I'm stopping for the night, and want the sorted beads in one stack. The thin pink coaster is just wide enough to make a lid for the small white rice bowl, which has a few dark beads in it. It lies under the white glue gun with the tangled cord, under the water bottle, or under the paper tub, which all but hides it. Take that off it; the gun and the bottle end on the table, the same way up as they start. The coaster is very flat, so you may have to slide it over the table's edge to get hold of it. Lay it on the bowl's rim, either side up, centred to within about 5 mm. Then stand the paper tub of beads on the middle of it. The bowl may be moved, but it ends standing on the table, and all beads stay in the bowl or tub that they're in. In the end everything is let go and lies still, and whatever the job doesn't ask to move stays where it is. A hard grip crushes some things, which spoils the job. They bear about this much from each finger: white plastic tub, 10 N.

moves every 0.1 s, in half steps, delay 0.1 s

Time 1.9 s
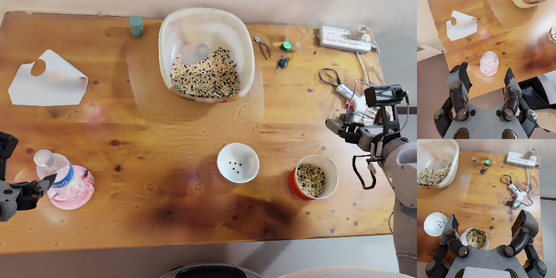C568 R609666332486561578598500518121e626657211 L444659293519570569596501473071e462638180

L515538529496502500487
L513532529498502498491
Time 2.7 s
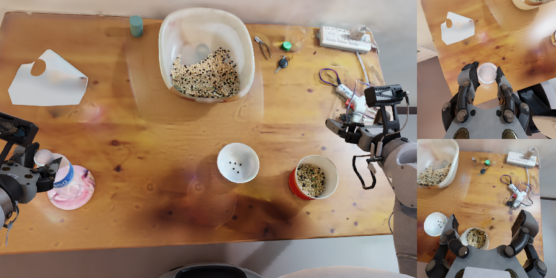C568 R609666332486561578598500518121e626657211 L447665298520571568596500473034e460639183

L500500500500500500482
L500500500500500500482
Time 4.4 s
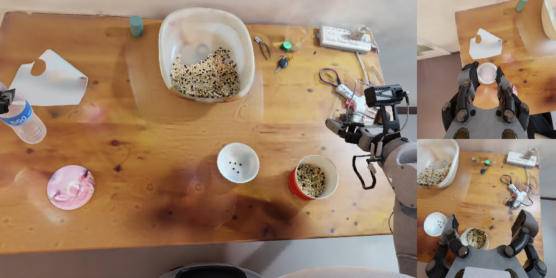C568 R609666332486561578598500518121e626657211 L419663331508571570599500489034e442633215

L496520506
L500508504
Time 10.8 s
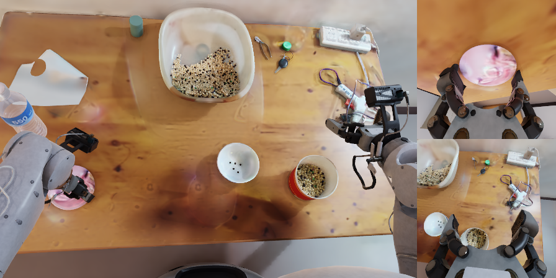C568 R609666332486561578598500518121e626657211 L446717293498600501590502456105e435624220

L500468500
L500438500
L502416506
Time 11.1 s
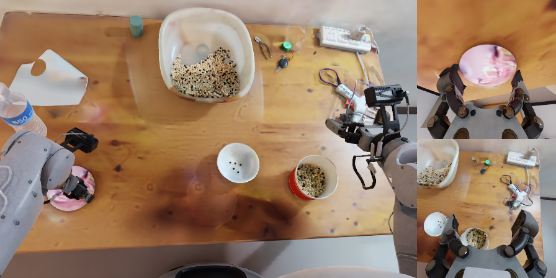C568 R609666332486561578598500518121e626657211 L446711292498600501590502456105e434622219

L508410506
L540426510
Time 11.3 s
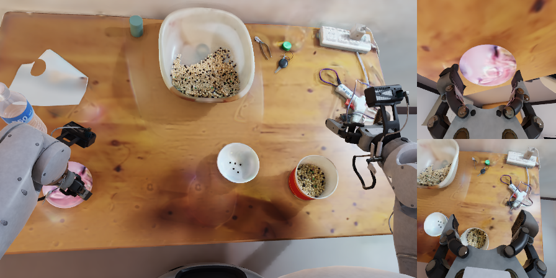C568 R609666332486561578598500518121e626657211 L447702292498600500590502456105e432619219

L569442515502504500500e493482526
L605468519502506498500e508502542
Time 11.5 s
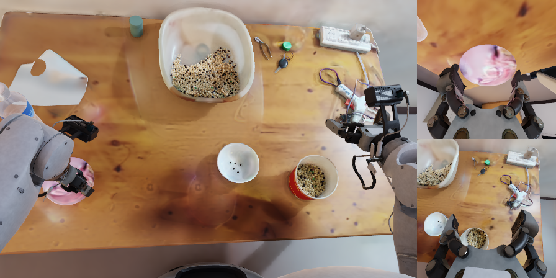C568 R609666332486561578598500518121e626657211 L454697293499600501590502456105e431618220

L615488520500508502500
L629498518500508498500
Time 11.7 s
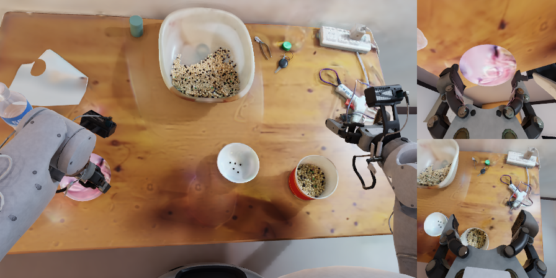C568 R609666332486561578598500518121e626657211 L464695295497600500589503454105e434620225

L629498522502508496500
L625498522500508498500e530504578
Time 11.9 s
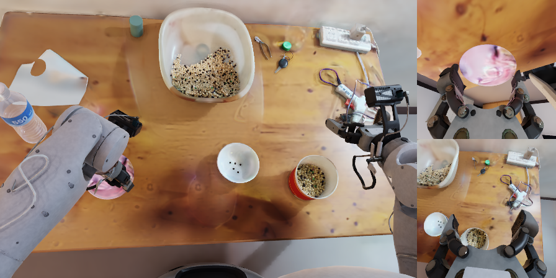C568 R609666332486561578598500518121e626657211 L478696297498600501588502453105e438623231

L625498520500508500500e534492590
L621496524502508502500
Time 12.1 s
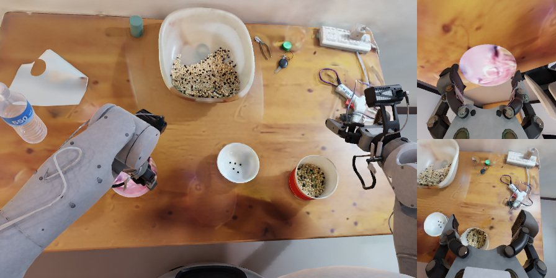C568 R609666332486561578598500518121e626657211 L491696299498600500587502451105e442624239

L621498522502508500500
L621498522500506500500
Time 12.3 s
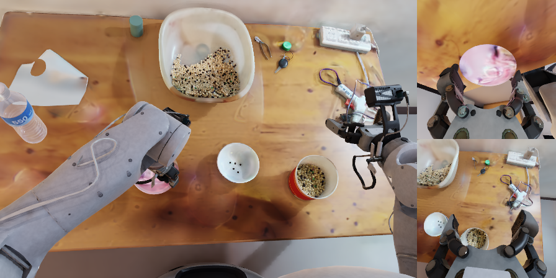C568 R609666332486561578598500518121e626657211 L503695301499600501586502449105e447624247

L619500520500506500500e570490584
L617498522502508500500
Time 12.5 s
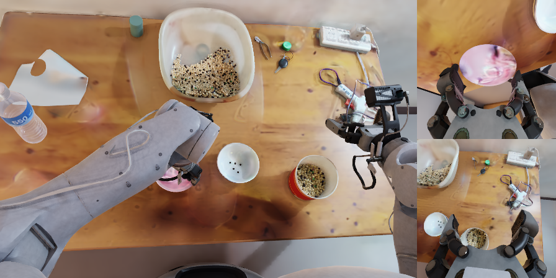C568 R609666332486561578598500518121e626657211 L516696303499600501585501448105e454624255

L613498522502508502500
L599500517
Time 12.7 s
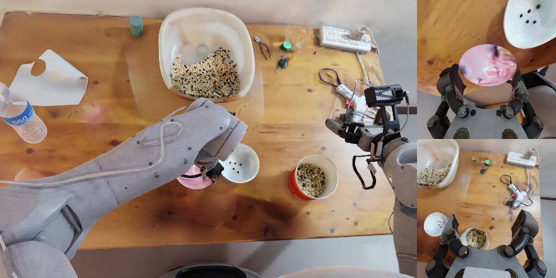C568 R609666332486561578598500518121e626657211 L528696305498600501584502446105e463624261

L585500514
L562500511500502500500e550478539
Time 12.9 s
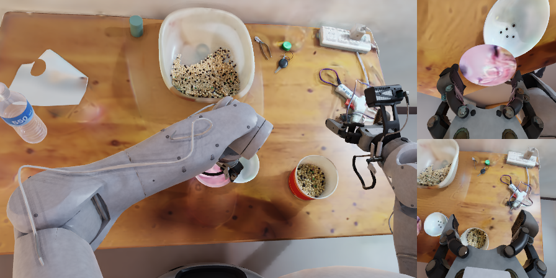C568 R609666332486561578598500518121e626657211 L537696306498600501584502445105e470624266

L550500508e538472534
L519498511
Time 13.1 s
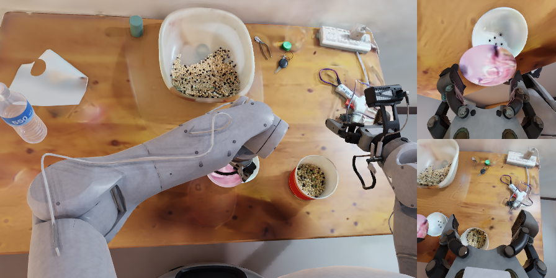C568 R609666332486561578598500518121e626657211 L543696306499600501583501444104e474622268

L506498504
L496500504
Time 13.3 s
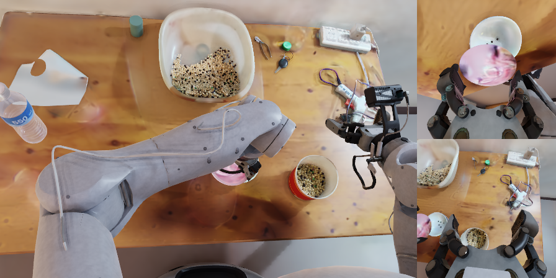C568 R609666332486561578598500518121e626657211 L544695307499600501583502444104e475621270

L498502502
hold
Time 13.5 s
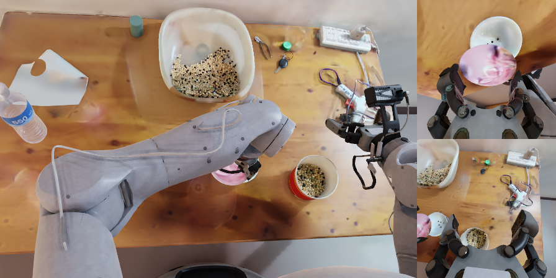C568 R609666332486561578598500518121e626657211 L543695307499600501583502444104e475621270

hold
hold
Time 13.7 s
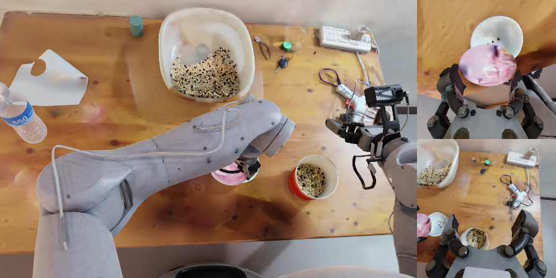C568 R609666332486561578598500518121e626657211 L543696307499600501583502444104e476621270

hold
L518518509
L537536520
L539542516
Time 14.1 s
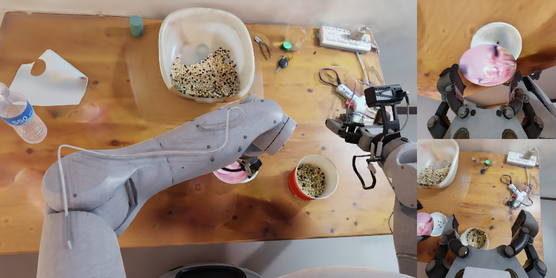C568 R609666332486561578598500518121e626657211 L547699310499600502583502444104e480622270

L529540511e543492512
L514534505e525486513
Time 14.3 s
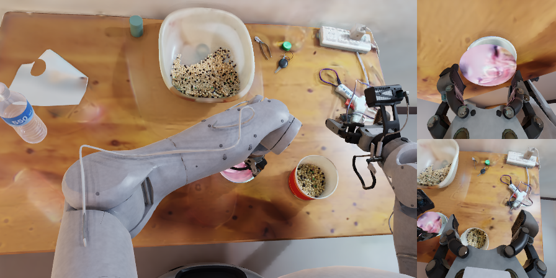C568 R609666332486561578598500518121e626657211 L551703310500600501583501445104e484622271

L500524504
L498514500
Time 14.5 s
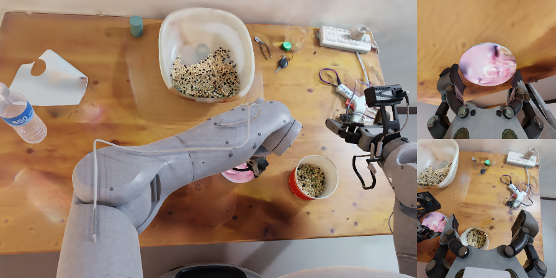C568 R609666332486561578598500518121e626657211 L551706311499600502583502445104e486621272

L500506498
hold
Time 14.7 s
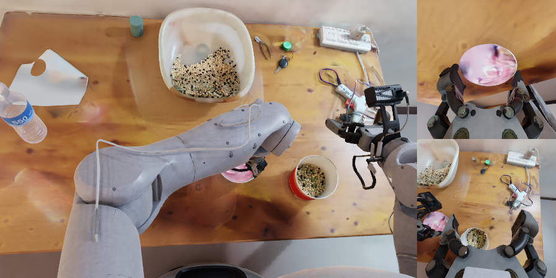C568 R609666332486561578598500518121e626657211 L551706311498600502583502445104e486621272

hold
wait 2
R507522474492490504480 L500502498500502500517
